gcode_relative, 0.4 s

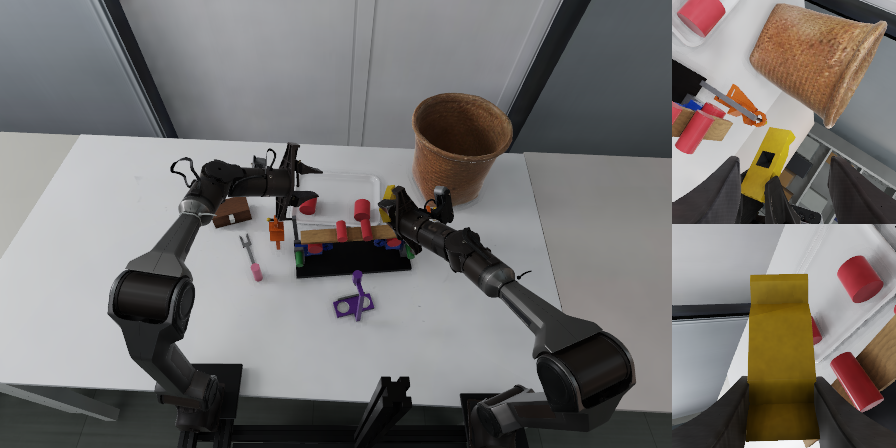R 378 -72 228, 70 53 -48, -33 -36 -87, 36. L 415 94 270, 44 -77 -46, 56 -17 81, 51. Camera -141 24 937, 56 2 -83, 6 -100 2

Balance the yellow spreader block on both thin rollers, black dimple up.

T1 G91 G1 X26.2 Y43.8 Z25.2 A12.8 B8.5 C1.0 S0.0
T2 G91 G1 X15.3 Y-16.2 Z5.4 A-5.7 B2.5 C2.0 S52.0
